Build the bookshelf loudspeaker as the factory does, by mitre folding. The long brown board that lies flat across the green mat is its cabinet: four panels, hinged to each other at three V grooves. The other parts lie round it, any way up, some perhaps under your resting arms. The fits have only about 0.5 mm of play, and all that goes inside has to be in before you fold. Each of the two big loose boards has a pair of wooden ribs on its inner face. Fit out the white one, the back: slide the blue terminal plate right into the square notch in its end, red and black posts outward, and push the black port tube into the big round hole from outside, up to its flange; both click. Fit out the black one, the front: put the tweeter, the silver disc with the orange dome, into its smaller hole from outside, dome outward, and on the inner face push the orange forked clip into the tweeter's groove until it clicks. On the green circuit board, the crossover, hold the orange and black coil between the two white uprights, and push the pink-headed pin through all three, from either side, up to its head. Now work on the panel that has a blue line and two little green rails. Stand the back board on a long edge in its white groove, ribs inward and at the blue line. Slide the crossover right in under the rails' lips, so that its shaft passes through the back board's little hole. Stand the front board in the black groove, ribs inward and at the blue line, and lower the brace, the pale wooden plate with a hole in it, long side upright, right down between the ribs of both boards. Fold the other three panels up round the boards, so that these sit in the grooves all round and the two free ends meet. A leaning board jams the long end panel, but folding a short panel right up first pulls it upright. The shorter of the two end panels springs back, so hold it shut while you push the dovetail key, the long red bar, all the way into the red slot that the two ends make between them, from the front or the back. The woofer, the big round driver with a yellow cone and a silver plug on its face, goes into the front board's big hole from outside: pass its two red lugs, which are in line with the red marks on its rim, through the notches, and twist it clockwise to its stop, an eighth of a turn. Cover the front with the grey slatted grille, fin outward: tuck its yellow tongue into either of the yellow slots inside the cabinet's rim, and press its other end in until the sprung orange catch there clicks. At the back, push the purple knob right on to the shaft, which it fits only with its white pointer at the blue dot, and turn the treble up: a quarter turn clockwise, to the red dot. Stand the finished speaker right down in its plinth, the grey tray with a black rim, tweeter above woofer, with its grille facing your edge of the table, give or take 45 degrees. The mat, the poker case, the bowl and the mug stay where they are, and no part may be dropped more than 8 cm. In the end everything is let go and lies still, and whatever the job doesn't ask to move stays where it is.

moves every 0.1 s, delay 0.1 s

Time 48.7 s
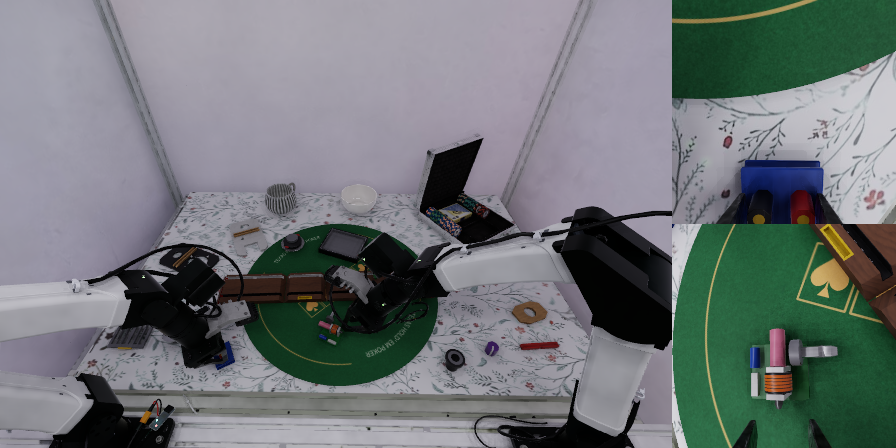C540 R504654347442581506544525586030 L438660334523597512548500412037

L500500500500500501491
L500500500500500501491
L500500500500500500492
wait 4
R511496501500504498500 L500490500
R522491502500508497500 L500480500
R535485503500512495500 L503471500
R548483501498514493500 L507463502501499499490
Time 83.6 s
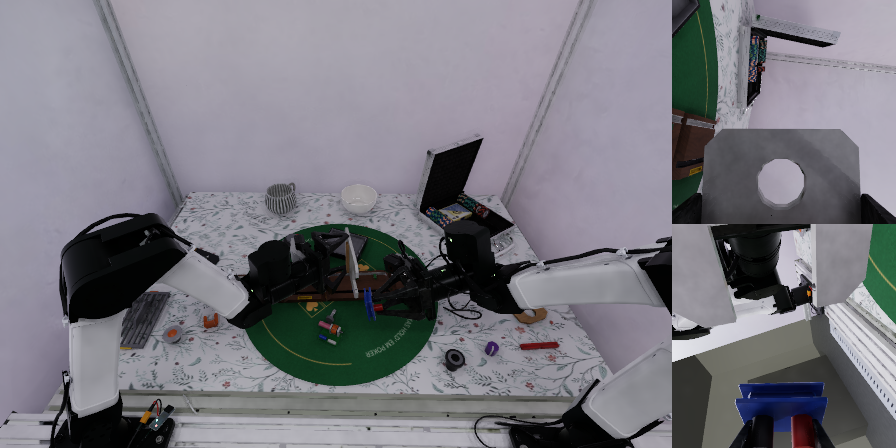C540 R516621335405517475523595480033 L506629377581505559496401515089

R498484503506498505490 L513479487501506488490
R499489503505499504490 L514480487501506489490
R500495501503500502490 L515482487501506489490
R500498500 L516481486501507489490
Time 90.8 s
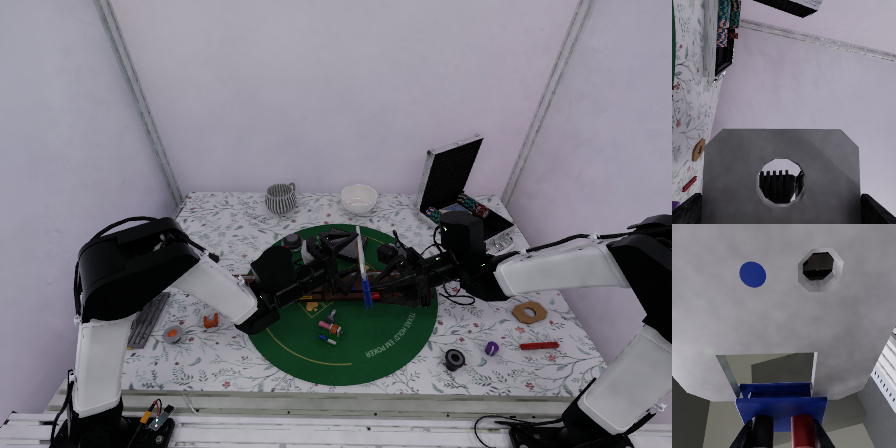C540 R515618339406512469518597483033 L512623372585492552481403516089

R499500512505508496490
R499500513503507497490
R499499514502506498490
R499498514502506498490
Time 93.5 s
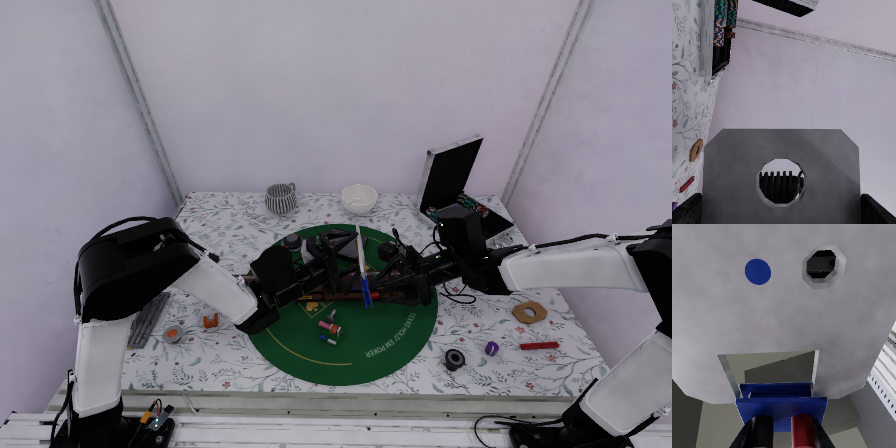C540 R514617339406516470522596484033 L512622372585491552480403516089

R500499506502502501490 L501503499
R500499506502502501490 L501503499
R500499500501501501490 L501503499
R499499495500500500490 L501503499
R499499491499499500490 L501503499
R499499490 L501503499
R499498488501500501490 L501503499
R499497486503502502490 L501503499
R500498489503502503490 L501503499
R501499492502500503490 L501504499
R501499496501499503490 L501504499
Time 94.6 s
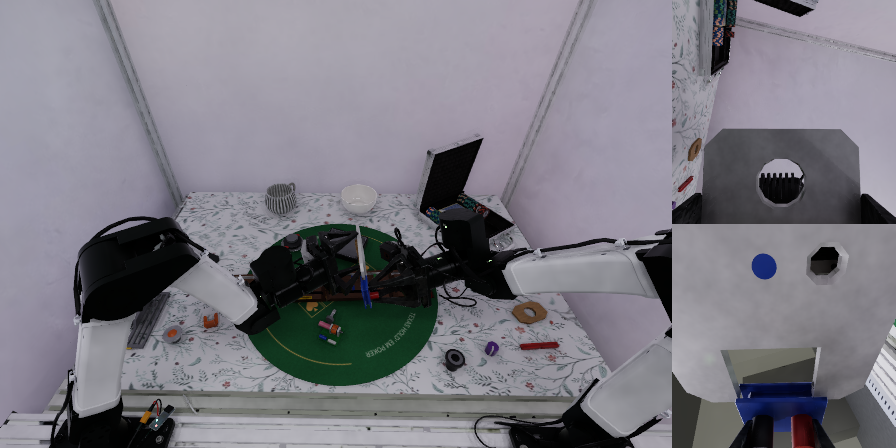C540 R514617340405517475521597487033 L512622371586491551480403516089

R502501493499497502490 L499503502
R502501493499497502490 L499503502
R502501493499497502490 L499503502
R502501493499497502490 L499503502
R502501493499497502490 L499503502
R502501493499497502490 L499503502
R501501491498496501490 L499503502
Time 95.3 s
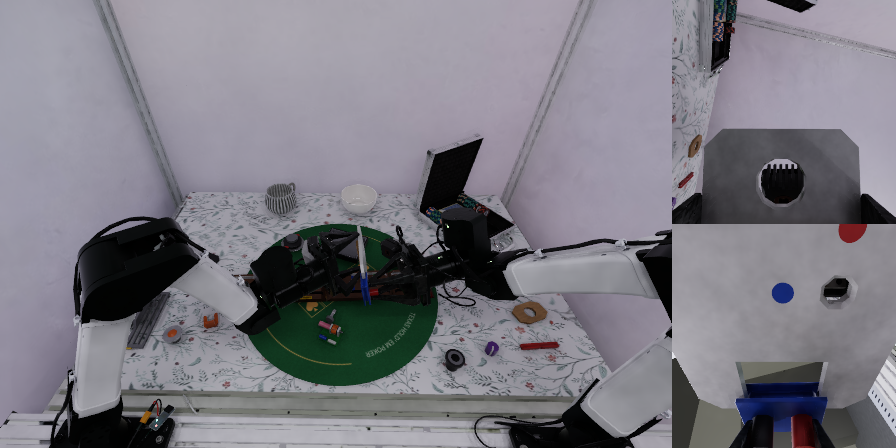C540 R514617340404517477520597487033 L513622371586491550480403517089

R501500492499496501490 L498503503
R501500493499496501490 L498502503
R501500493499496501490 L498502503
R501500493499497501490 L498502503
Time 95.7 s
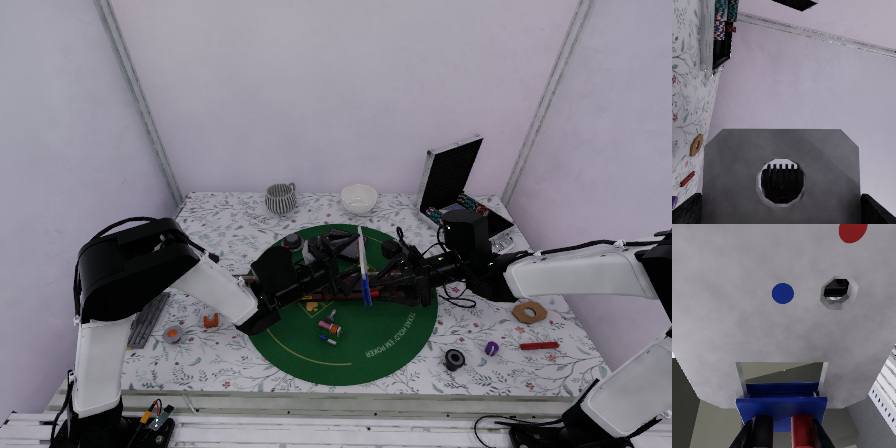C540 R514617340404516476519597487033 L513622371586491550481403516089

R500500494499497500490 L498502504
R500500495 L497502504
R500500495 L497502504
R500500496 L498502503
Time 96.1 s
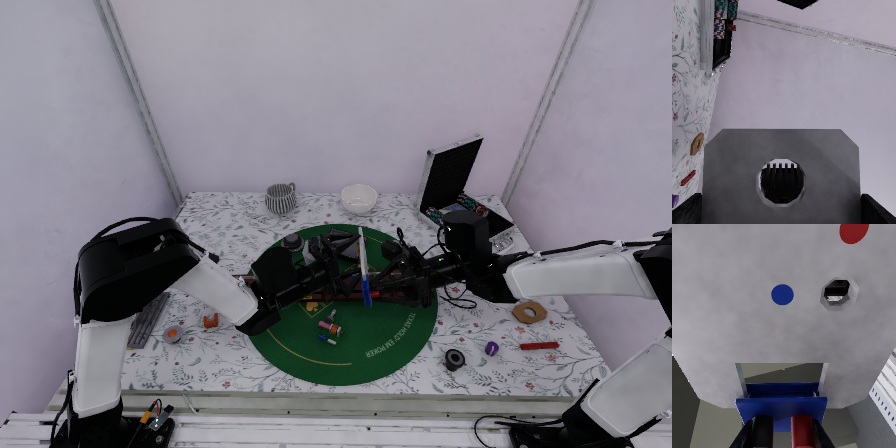C540 R515617340404516476519597487033 L513622370586491550481403516089

R500500496 L498502503
R500500496 L498502503
R500500498 L498502503
R500499499 L499502502
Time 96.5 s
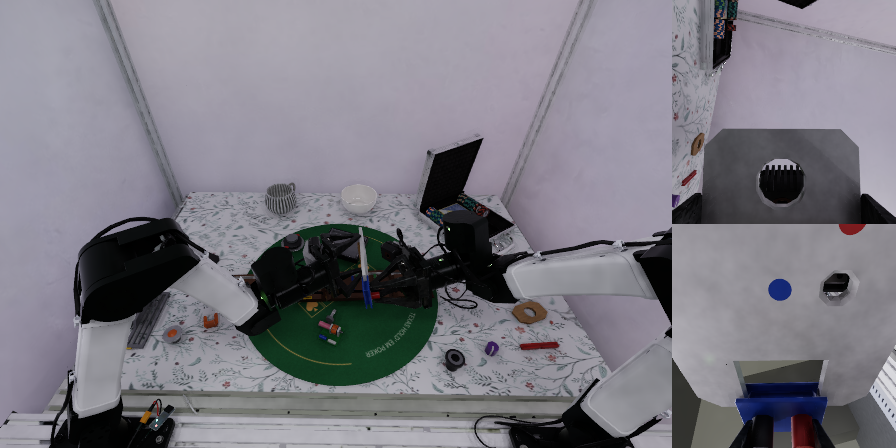C540 R515617339404515475519597486033 L513622370586491550481403516089

L499502502
L499501502
L499501502
L499500502
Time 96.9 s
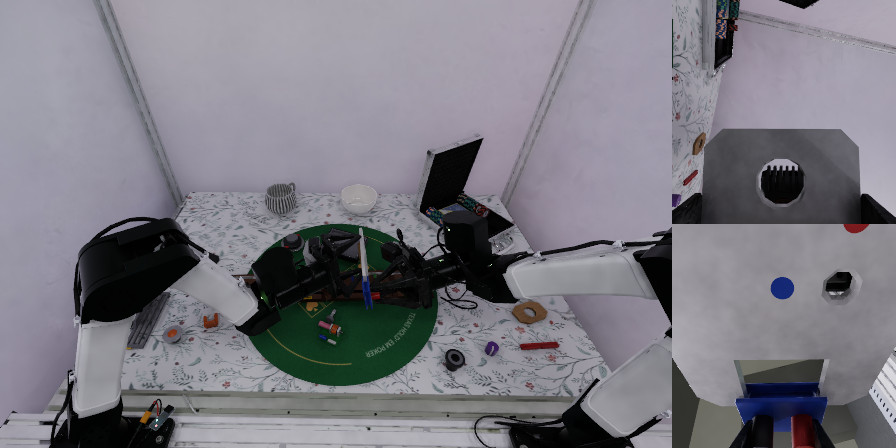C540 R515617339405516474520597487033 L513622370587492549482403516089

R500498500 L499500502
L499500502
L499500502
R499499497 L499500502
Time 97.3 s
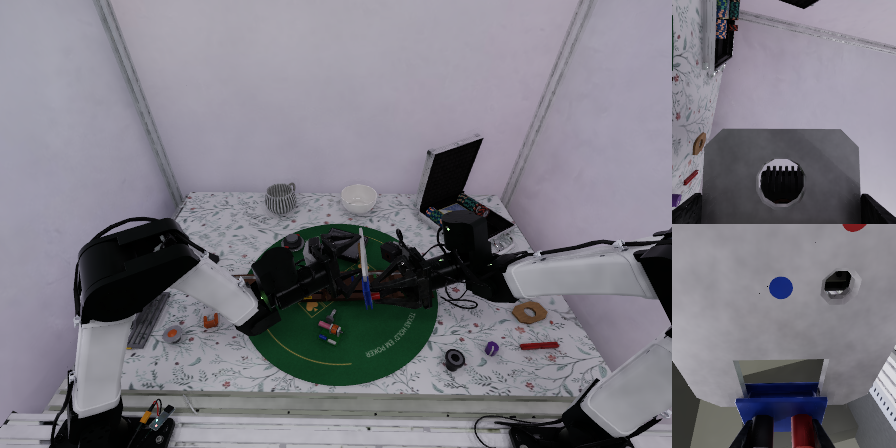C540 R515617339405516474520597486033 L513622370587492549482403516089

R498499494499499500490 L499500502
R498499492 L499500502
R499499491 L499500502
R501499491499500501490 L499500502
R503500491498500502490 L499500502
R503501495499500502490
R503504499500501502490
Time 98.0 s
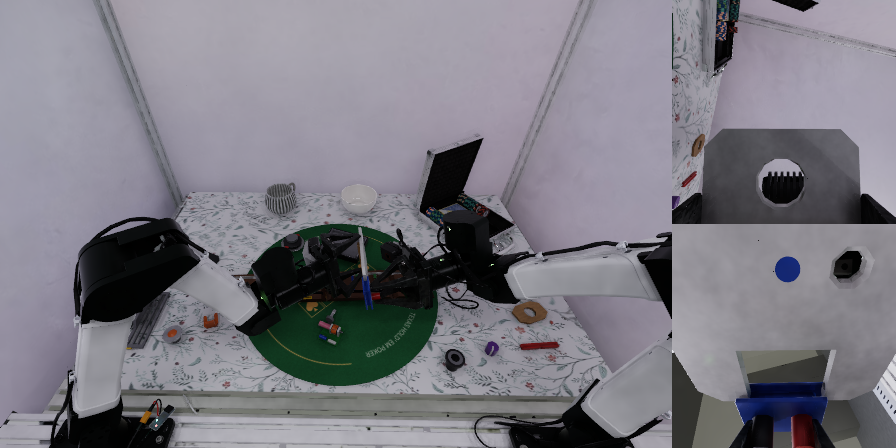C540 R515616338405515474519597486033 L513622370586492550481403517089

R503504500
R502504499
R502505498
R502506498
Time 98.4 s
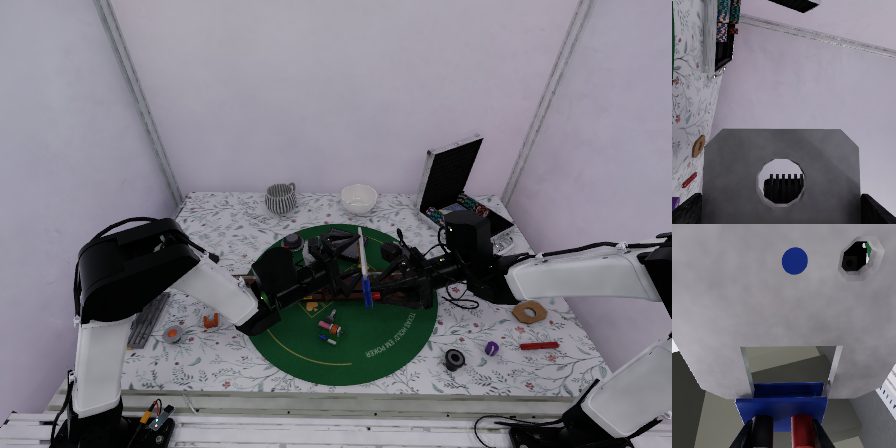C540 R515616338405514473519597485033 L513623371586492551481403517089

R502506498
R502506498
R502506499
R502506499
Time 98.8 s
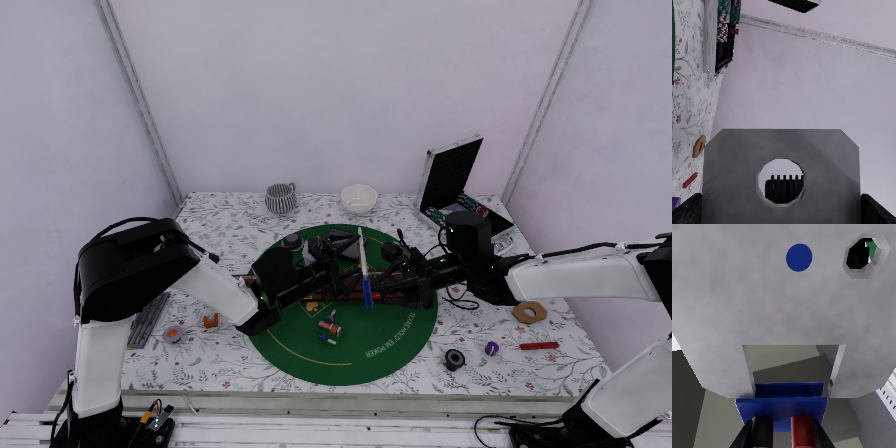C540 R515616338405514474518597486033 L513623371586492551482403517089

R502506499
R500503497
R498499495499499499490
R499501493497501499490
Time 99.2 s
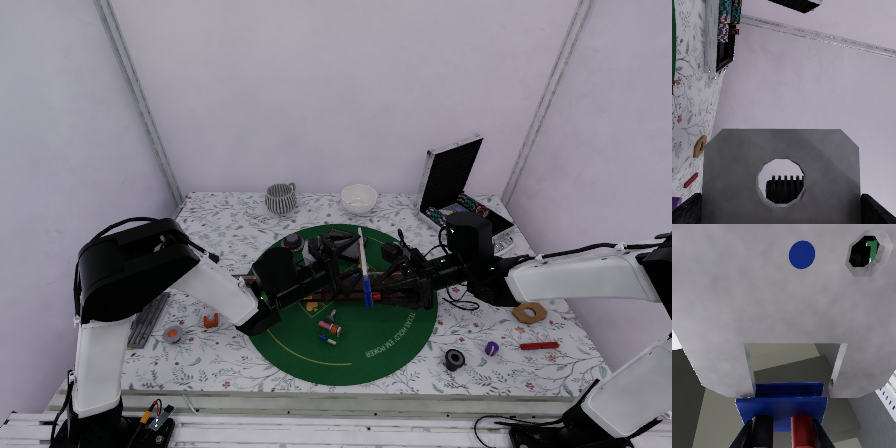C540 R515616338404513474517598486033 L513623371586493551482403517089

R501502493496502498490
R501503498497504498490 L501498498
R501506503497504497490 L503498496
R500507507498504498490 L503498495
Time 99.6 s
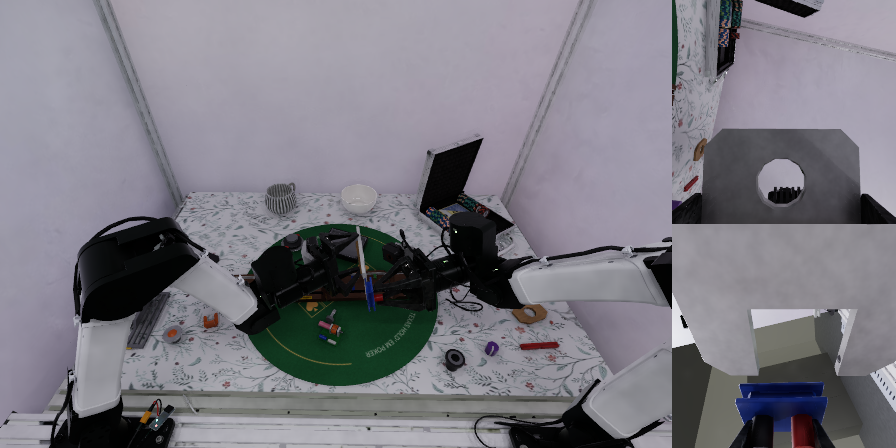C540 R516615336405512473517598486033 L512623372585493552482403517089

R500508507498504497490 L503498495
R499508507498504497490 L502498496
R498508506498504497490 L502498496
R498508506498504497490 L502498496
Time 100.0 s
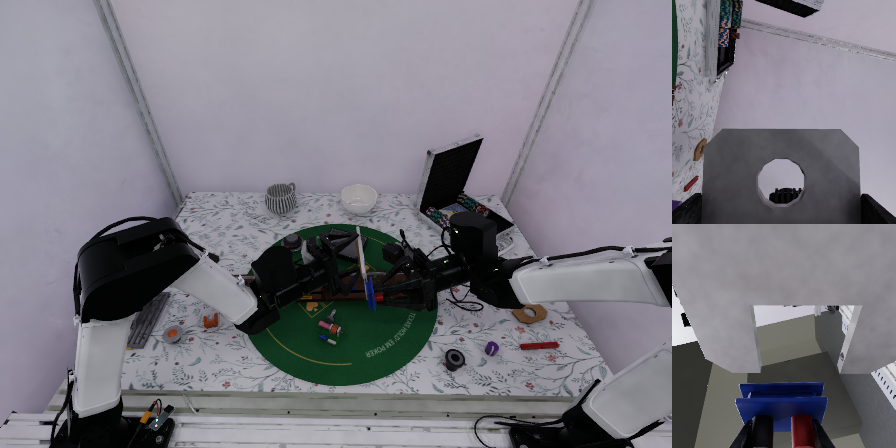C540 R516614336405512472517598486033 L512623372585493552482403516089

R498508506498504497490 L502498497
R498508507498504497490 L501498498
R499508506498504497490 L501498498
R499508506498504497490 L501498499
R499507505498504497490 L501499499
R499506504499503498490
R499504502
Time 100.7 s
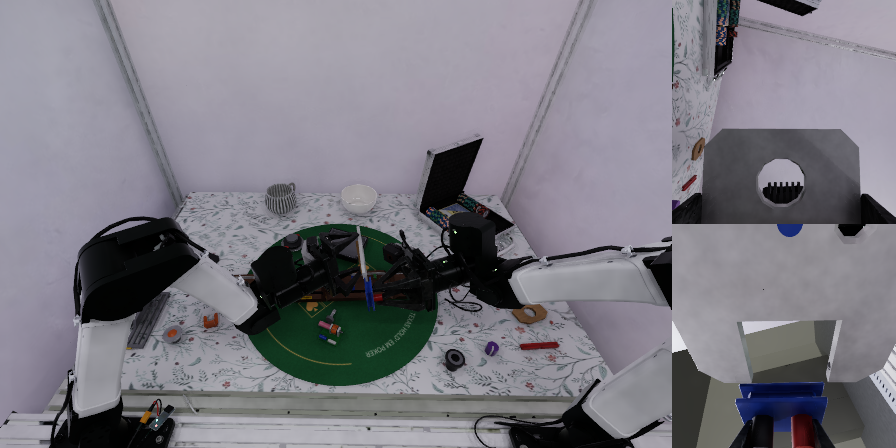C540 R515616337404514475518597484033 L512622372585492551481403516089

R500502501
hold
hold
hold
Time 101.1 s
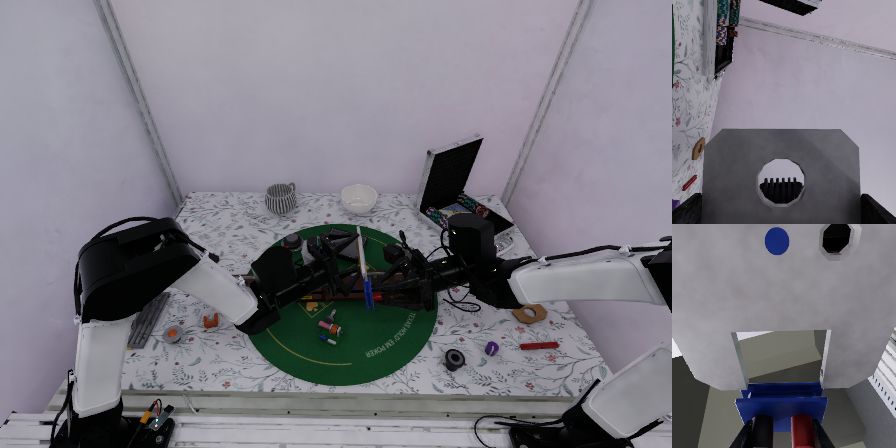C540 R515616338404514476519597484033 L512623372585492551481403516089

R500502500501497500490
R499504502503495500490
R499504504502496500490
R499499506503496501490
R500493507503498502490
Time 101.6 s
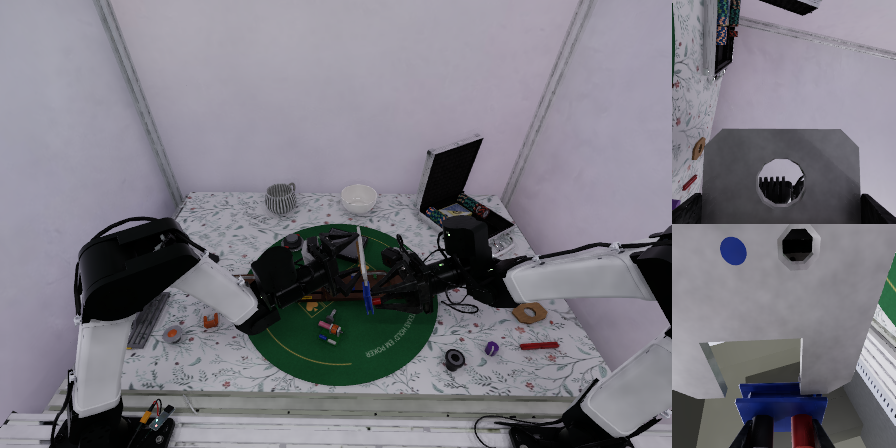C540 R515620338405516474521596483033 L512623372586492551481403516089

R500491507503498503490
R500491508503498503490
R500492511503498503490
R500491511503498503490
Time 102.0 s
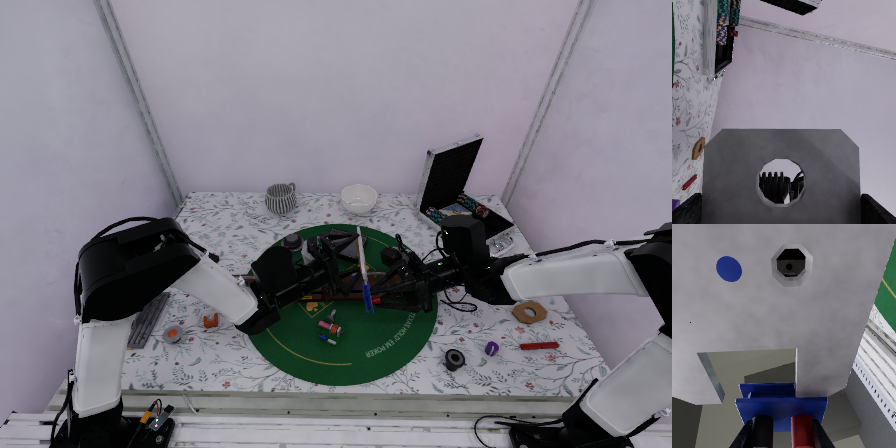C540 R515620339405516472521596484033 L512623371586492551481403516089

R500492514503500502490
R499492516504501502490
R499492517504502502490
R499493519504502502490
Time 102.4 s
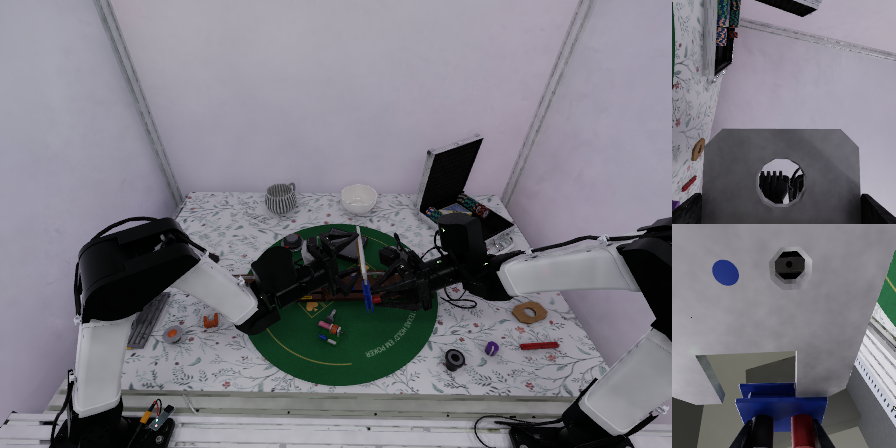C540 R515620339406515469521596483033 L512623372585492552481403516089

R500500500500500500490
R500500500 L501500498
L501500497
L501500497
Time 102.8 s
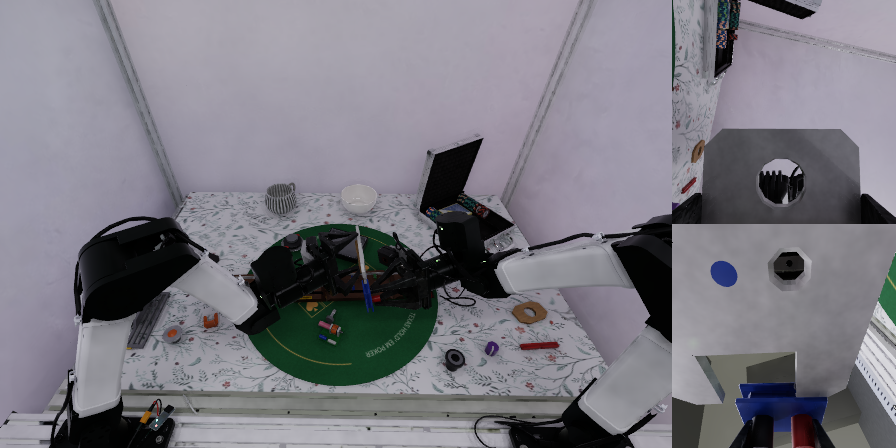C540 R515620339406515468521596483033 L512623372585492552481403516089

L501500497
R500500500500500500490 L501500498
L501500498
L501500498
L501500498
L501500498
L501500498
L501500498
L501500498
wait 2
R500500498
R500500495
R500500496
R500498498
R499496500 L499499501
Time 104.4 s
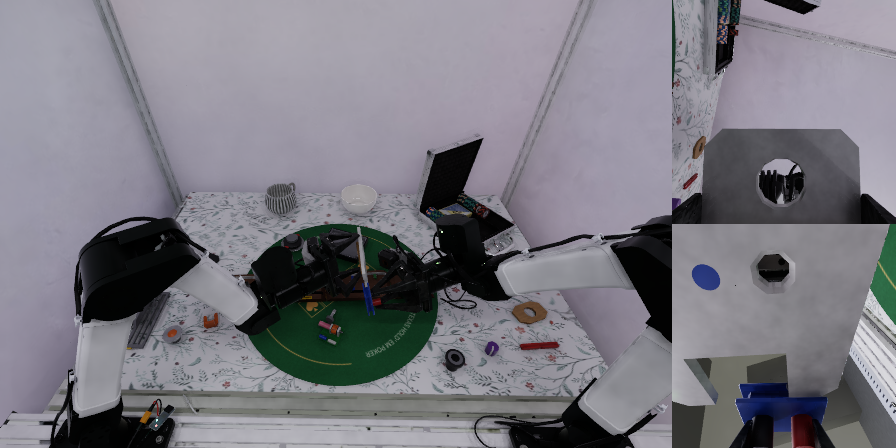C540 R516621338407515468522596482033 L513623371586492551482403516089

R499496501 L499499502
R499496501 L499499502
R500496501 L499499502
R500496501 L499499502
R500496501 L499499502
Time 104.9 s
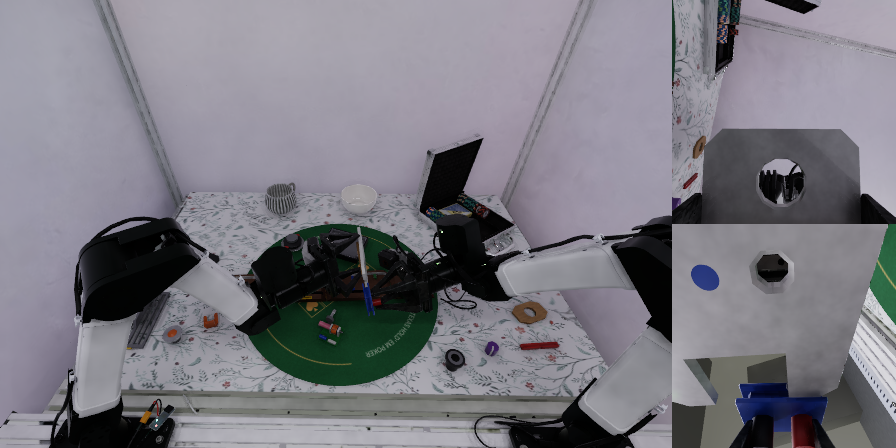C540 R516621338406515468522596482033 L513623371586492551482403516089

R499496501 L499499502
R499496500 L499500502
R500497501
R500497501
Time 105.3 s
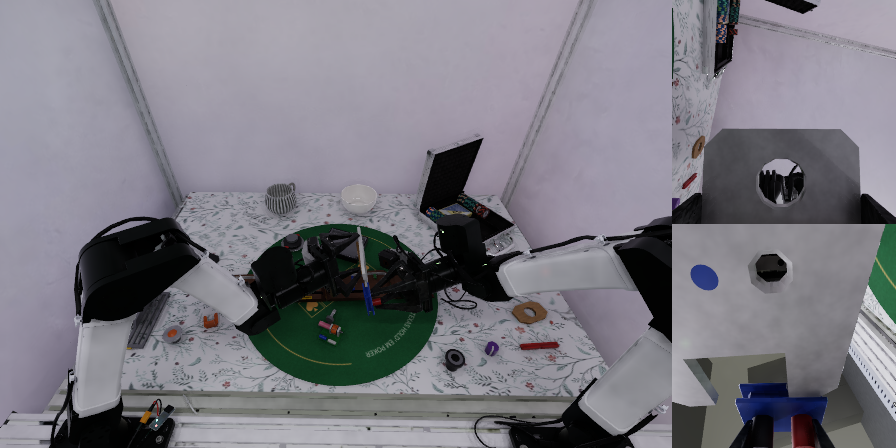C540 R516621338406515469522596481033 L513622371586492551481403516089

R500497501
R499498500
hold
hold
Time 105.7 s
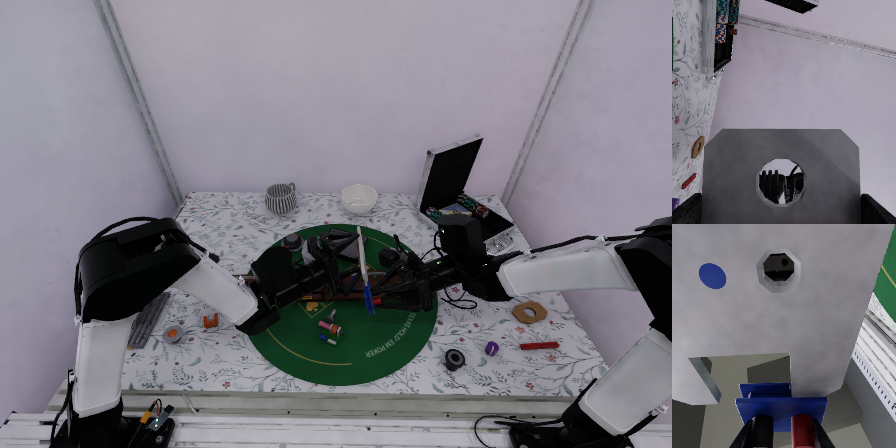C540 R515620338406515469521596482033 L513622371586492551481403516089

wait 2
R500500498
R500500496
R500499494
R500500493
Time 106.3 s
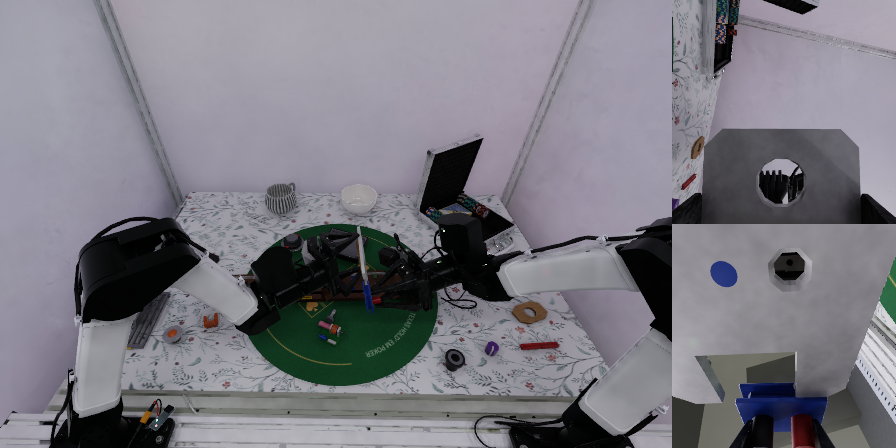C540 R515620338406515469520596483033 L512622371586492551481403516089

R500499492
R500498492499500499490
R499496492
R499495492499500500490
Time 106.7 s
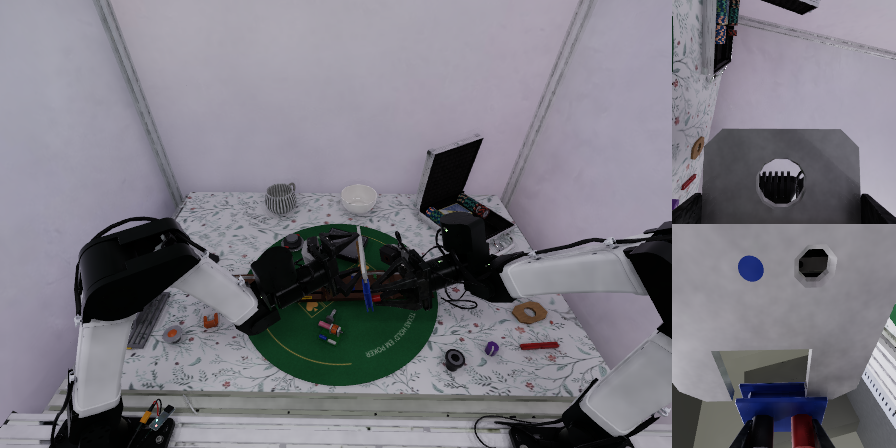C540 R515618339405515472520597486033 L512622371586492551481403516089

R499496491498500499490
R500495490498500500490
R501498493
R502501497
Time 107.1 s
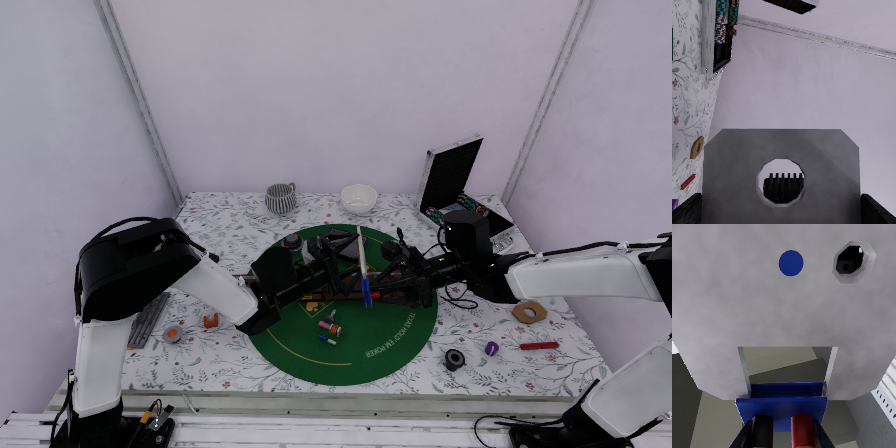C540 R515616338404515476519597487033 L513622371586491551481403516089

R502503501498498500490
R502504500498498499490
R501504498498497499490
R501504498498497499490
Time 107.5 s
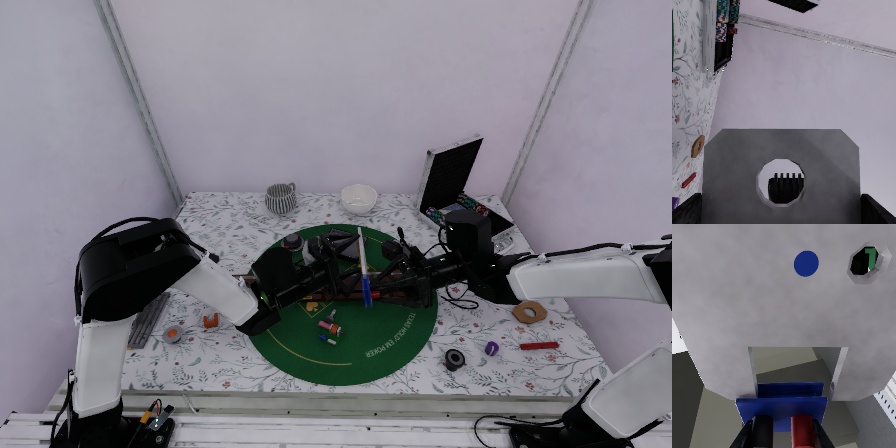C540 R514616338404515476519597487033 L513623371586492551481403517089

R501504498497497499490
R501504498497497499490
R501504498497497499490
R501504498497497499490
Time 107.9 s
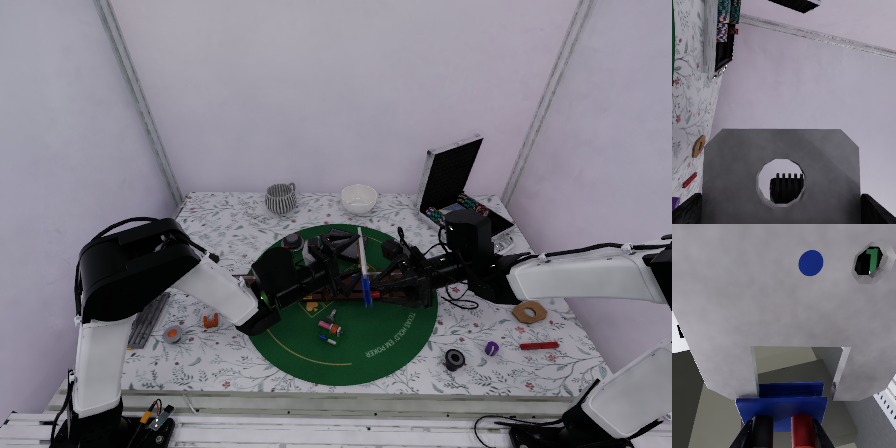C540 R515616338404515476519597488033 L513623371586492551481403517089

R501503499497498499490
R500502499498498500490
hold
hold
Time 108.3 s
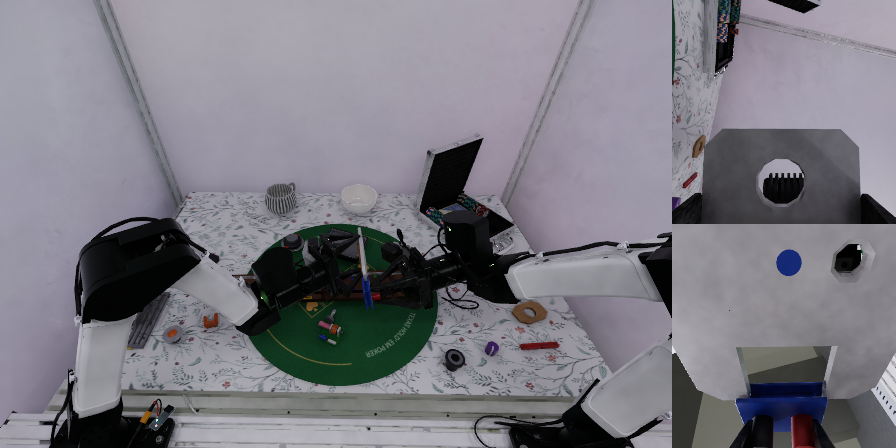C540 R515617338405516474520597486033 L513623371586492551481403517089

hold
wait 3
R501499501500499500490
R503500501
R505500502499498500490
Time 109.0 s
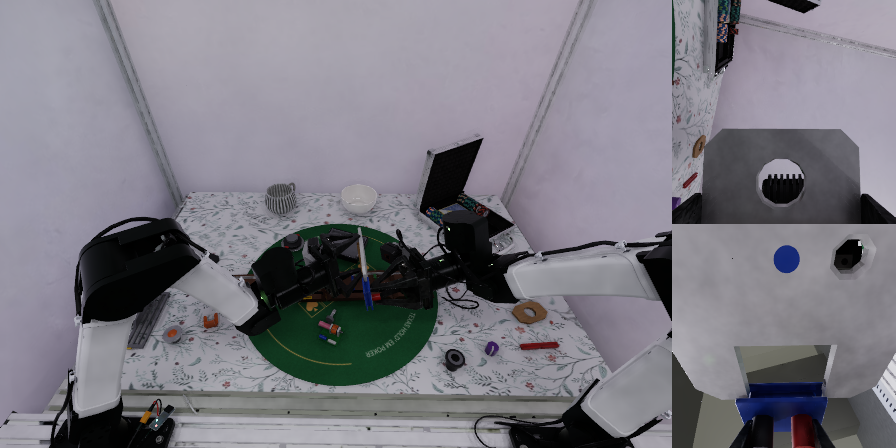C540 R515616338405515473519597486033 L513623371586492551481403517089

R507502501
R508503502499497499490
R509502502499497499490
R509502502
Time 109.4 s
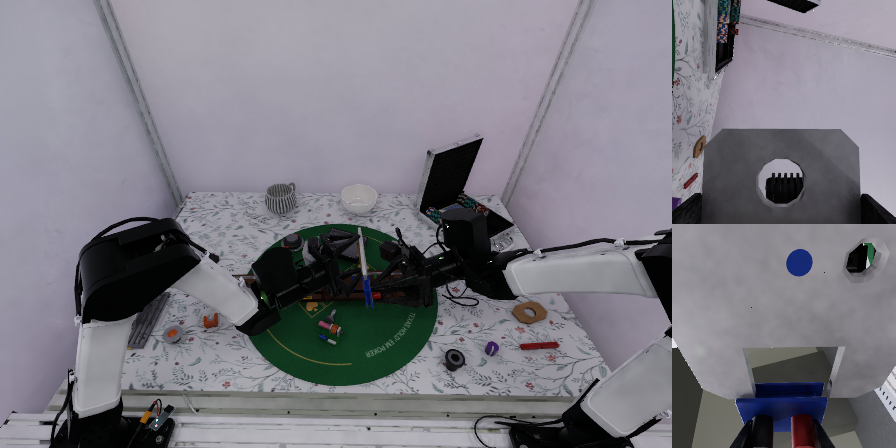C540 R515616338406515470520597487033 L513623371586492551482403516089

R508503501
R508503501
R508503501
R507502501
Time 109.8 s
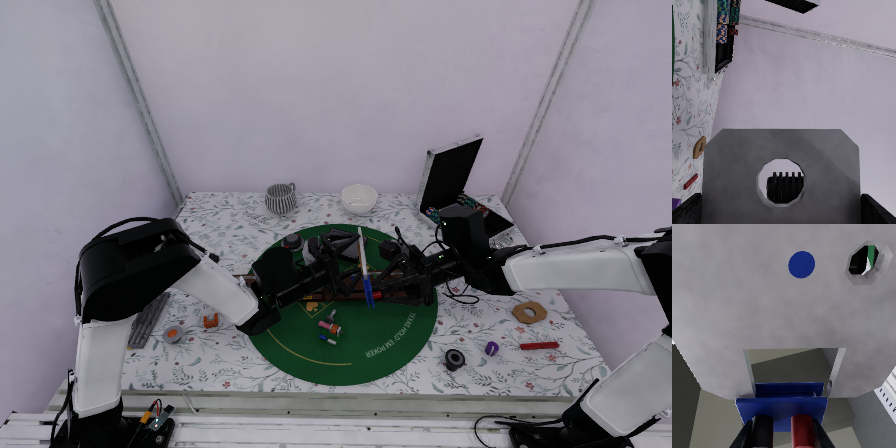C540 R515616338406515469520597487033 L513623371586492551482403516089

R507502501
R507502501
R507502501
R503501497
R500500494499499500490
R498499493
R499501490499502500490
R500502490498506500490
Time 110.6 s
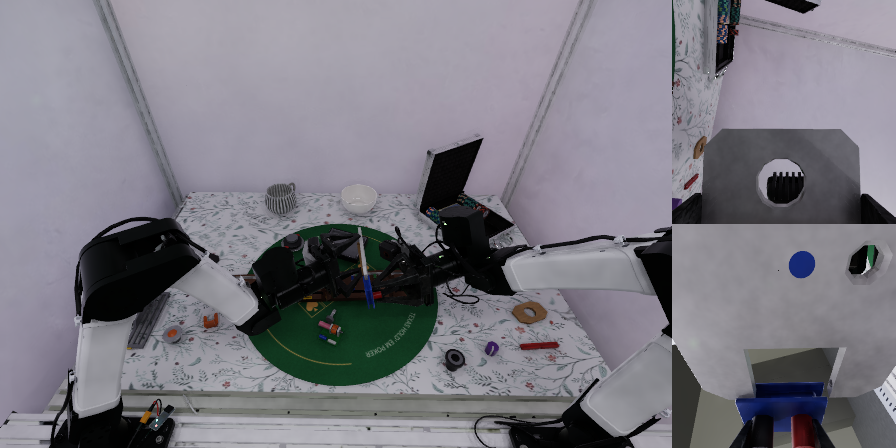C540 R515616339406515469520597487033 L513623371586492551482403516089

R500504489498506499490
R501503493499505499490
R501500501501504500490
R502501504501504500490
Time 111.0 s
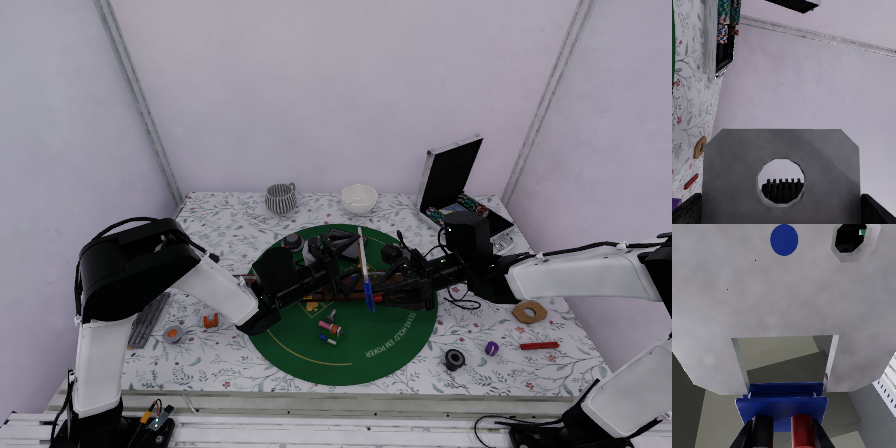C540 R515616337405514472519597485033 L513623371586492551482403516089

R502502504501503499490
R501503502500503499490
R501503501500503499490
R501503501500503499490
R501503501500503499490
R501503501500503499490
R501503501
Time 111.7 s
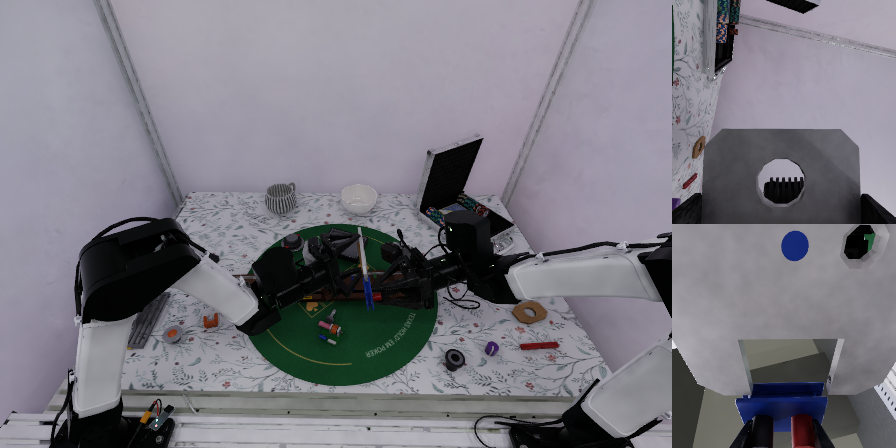C540 R515616337405514472519597486033 L513623371586492551481403516089

R501503500
R502503499
R502502498
R501501498
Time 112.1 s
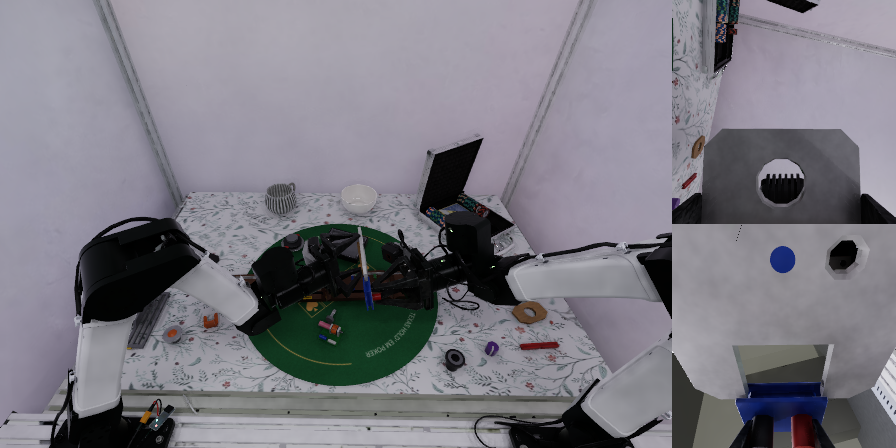C540 R515617338404515474519597486033 L513622371586492551481403516089

R501500498
R501500498
R501500498
R501500498
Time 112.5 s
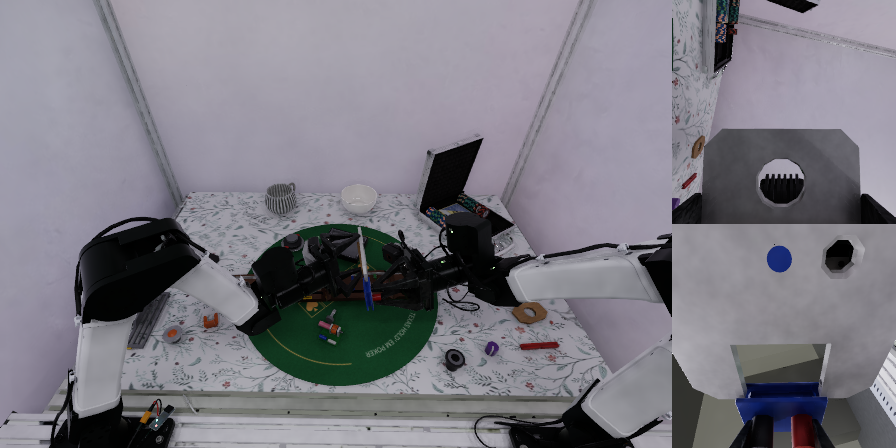C540 R515617338404515475519597486033 L513622371586492551481403516089

R501500498
R502500500
R503501502499498499490
R503501503
R503501505
R502500507
R502499508
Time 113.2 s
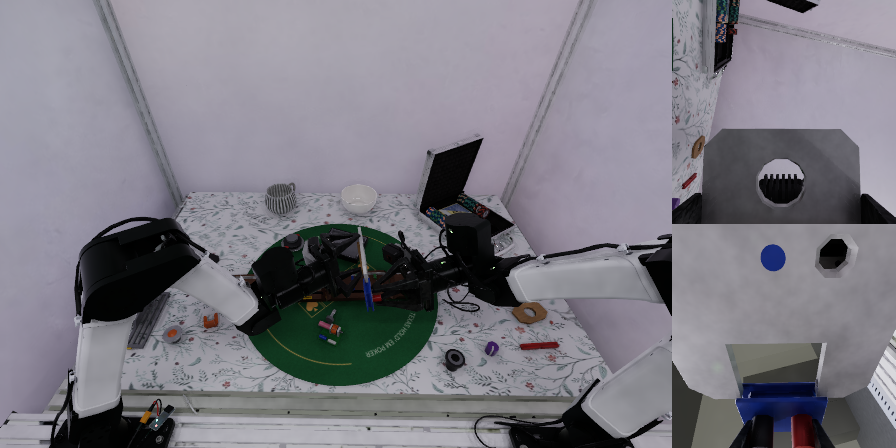C540 R515617338404516475520597486033 L513622371586492551481403516089

R502500511
R502500514
R502501515
R502501517
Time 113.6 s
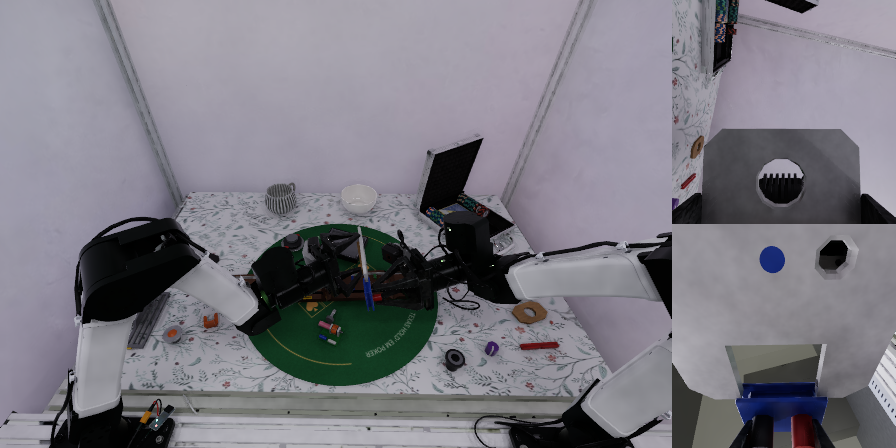C540 R515617338405515473520597485033 L513622371586492551481403516089

R502501518
R501501518
R501502520
R501502522 L501501498
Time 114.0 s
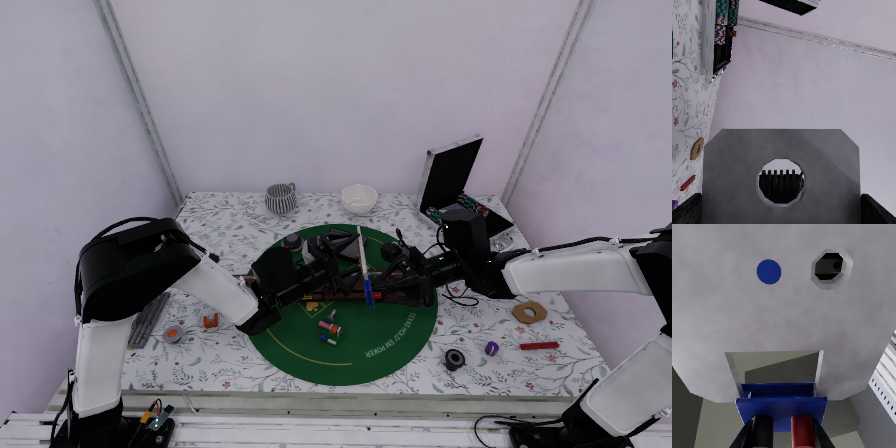C540 R515617339405515471520597485033 L512622372585492552481403516089

R502502522 L501501497
R500500500500500500490 L501501497
R500500500 L501500497
L501500497
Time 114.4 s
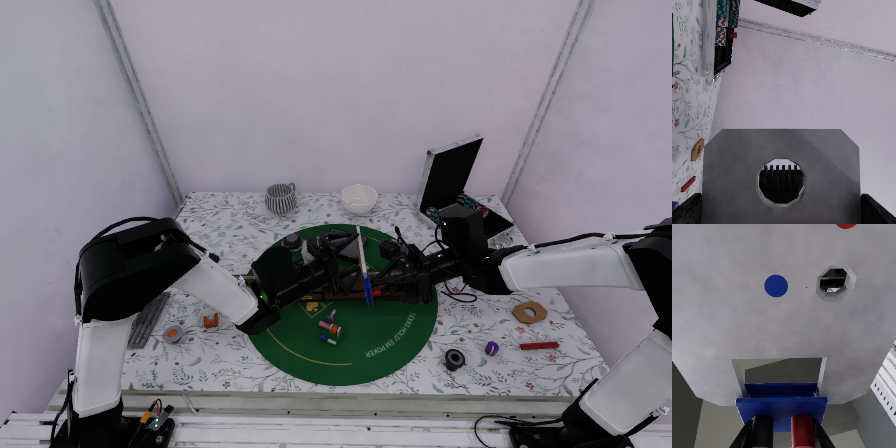C540 R515617341406515471520597485033 L512622372585492552481403516089

R499500501 L501500497
L501500497
R500500500 L501500498
L501500498
L501500498
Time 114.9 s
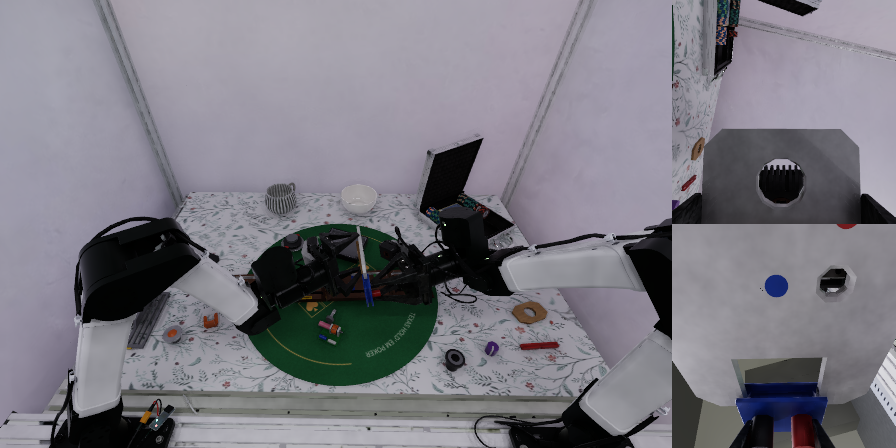C540 R515617340405515471520597485033 L512623372585492551481403516089

L501500498
L501500498
L501500498
L501500498
hold
R501500503
R501501506500502500490
R501501509
R501501512
R501501514
R501501515
R501502518
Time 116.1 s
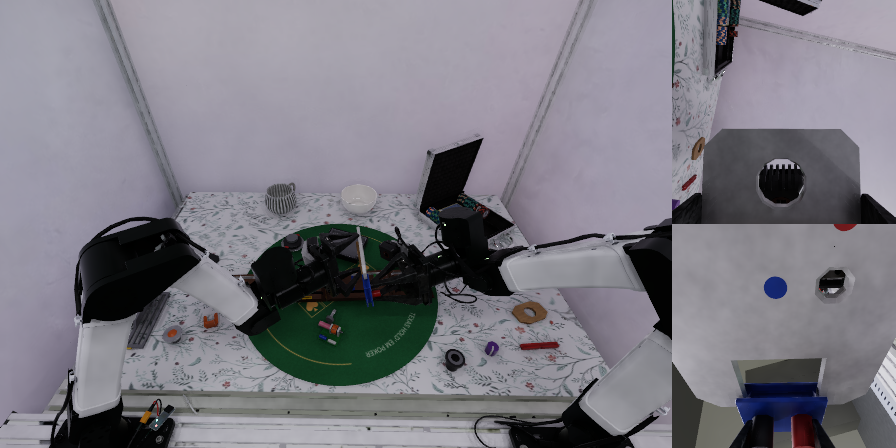C540 R515618341406515471520597484033 L512623371585492551481403516089

R501501520
R502501519
R502501519
R502501520
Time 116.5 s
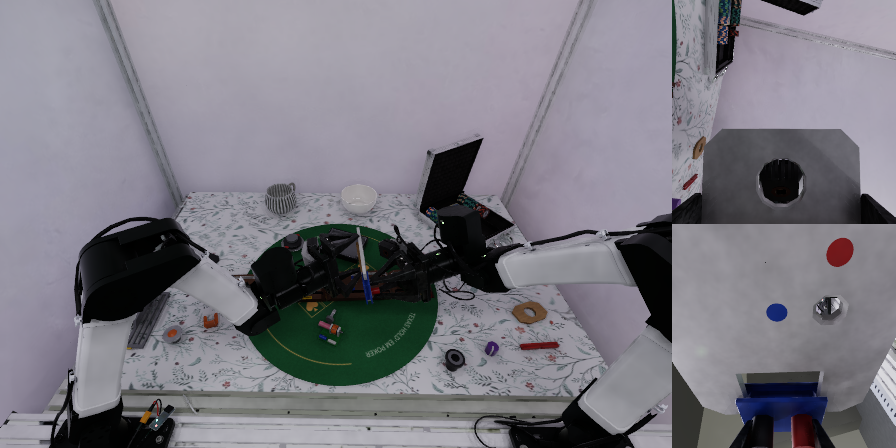C540 R515618343405515471520597484033 L512623371586492551481403517089

R501501519
R502501519
R502501519
R502501518
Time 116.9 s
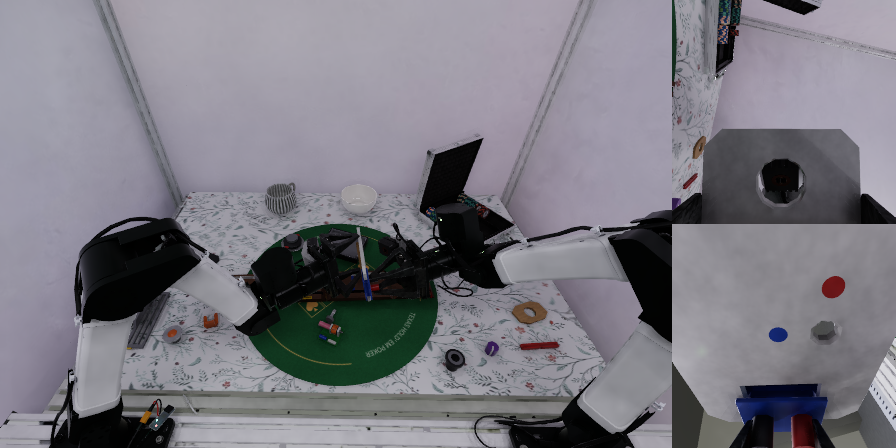C540 R515618345405515471520597484033 L512623371586492551481403517089

R502501518
R502500517
R502500516
R502500516502502501490
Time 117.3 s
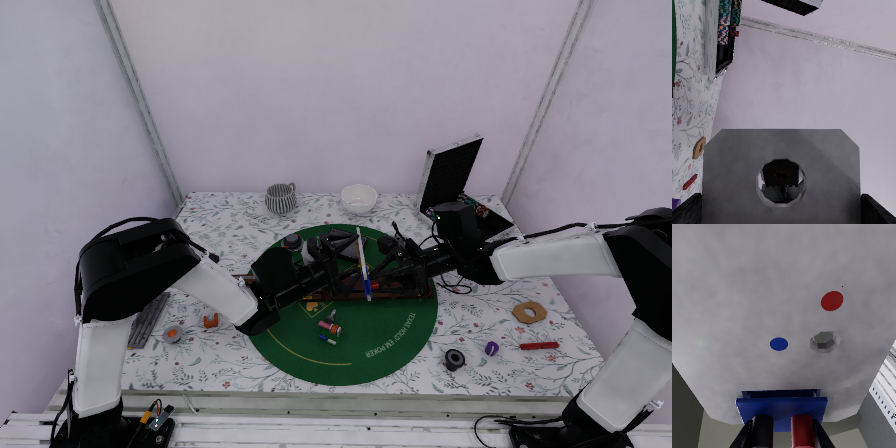C540 R515618346406514470520597484033 L512623371585492551481403517089

R502501515502503501490
R502500515502503501490
R502500515502503501490
R501500514502503500490
